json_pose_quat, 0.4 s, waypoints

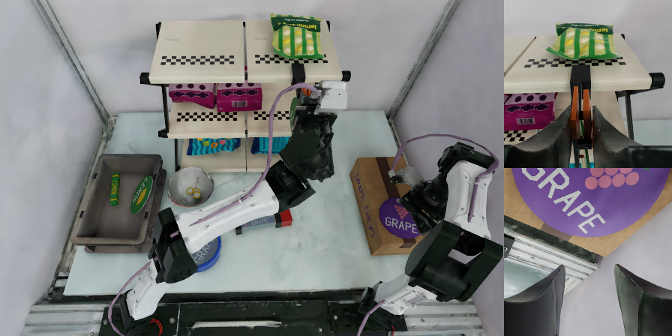R 204 -467 160, 0 1 -100, 58 -81 0, 49. L 376 -116 462, 97 -1 25, 0 -100 -2, 17. Camera -129 18 925, 56 -2 -83, -2 -100 1
{"right": {"position": [0.204, -0.467, 0.160], "rotation": [0.003, -0.952, -0.306, -0.004], "gripper": 0.049}, "left": {"position": [0.376, -0.116, 0.462], "rotation": [0.008, -0.613, 0.009, -0.790], "gripper": 0.017}}

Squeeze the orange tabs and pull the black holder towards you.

{"right": {"rotation": [0.002, -0.952, -0.306, -0.004], "gripper": 0.050}, "left": {"position": [0.376, -0.117, 0.462], "gripper": 0.000}}
